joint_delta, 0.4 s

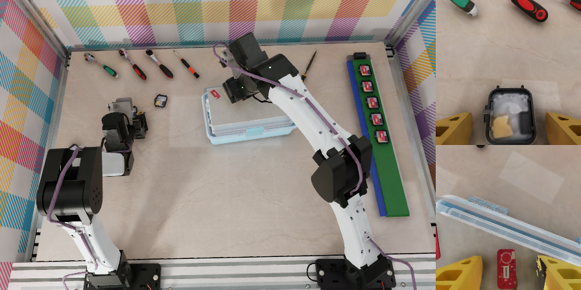R joints 32 137 135 -60 1 1, 494 -16 137, 40 23 -89, 49 -87 0, 42. L joints 2 118 45 43 -2 -1, 479 325 12, 86 6 -51, 6 -100 -1, 55. Camera 28 38 902, 36 1 -93, -2 -100 -2

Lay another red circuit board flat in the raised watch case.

R500498492500499499458 L500500500500500499445
